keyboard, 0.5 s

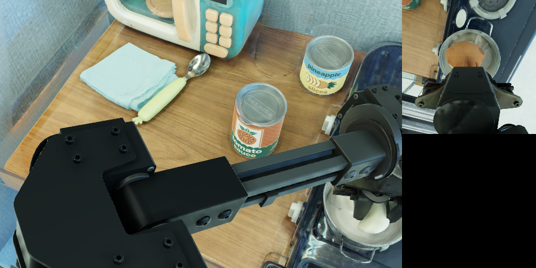R 181 483 210, 0 100 -1, 99 0 -13, 20. Camera 594, 0 85 53, 100 0 0

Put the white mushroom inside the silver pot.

> d2 f22 z14
